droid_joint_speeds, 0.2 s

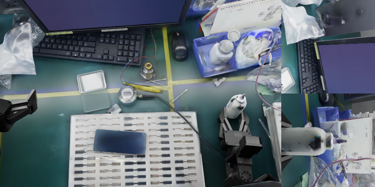R joints 33 -29 28 -95 -19 -29 -38, 272 -257 25, 94 -17 -29, -17 -98 0, 47. L joints 25 19 31 -152 15 70 -30, 357 334 238, 79 -20 -58, -26 -97 -2, 107. Camera 158 47 848, 24 -2 -97, -9 -100 0

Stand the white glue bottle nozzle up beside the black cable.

[-0.04, 0.03, 0.01, 0.08, 0.00, -0.03, 0.02, 0.72, 0.00, 0.00, 0.00, 0.00, 0.00, 0.00, 0.00, 0.00]
